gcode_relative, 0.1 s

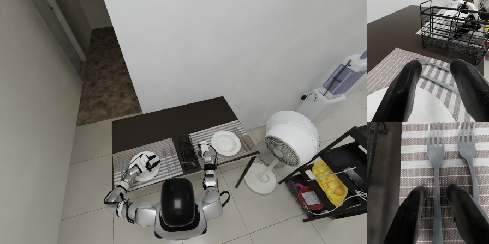R 409 -178 13, 61 14 -78, 20 -98 -2, 22. L 334 124 132, 57 -78 -25, -81 -59 0, 31. Camera -123 -26 1061, 62 -4 -79, -9 -100 -3

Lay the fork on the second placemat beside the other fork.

T1 G91 G1 X-0.6 Y-0.2 Z1.2 A0.0 B0.0 C0.0 S22.1
T2 G91 G1 X0.0 Y0.0 Z0.0 A0.0 B0.0 C0.0 S32.1
